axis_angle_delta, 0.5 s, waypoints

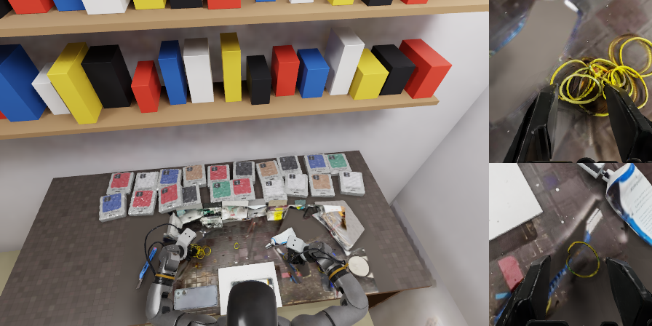R 300 -150 38, 18 52 -84, 93 -36 -2, 44. L 323 255 21, 46 -30 -84, -52 -85 1, 34. Camera -84 19 1079, 64 2 -77, 3 -100 0

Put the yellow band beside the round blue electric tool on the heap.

right position: 0.3 -0.3 0.4; rotation: 0.31 -0.76 -0.56 1.1
left position: 0.1 -0.2 0.0; rotation: 0.67 -0.68 -0.29 0.6; gripper: 3.2
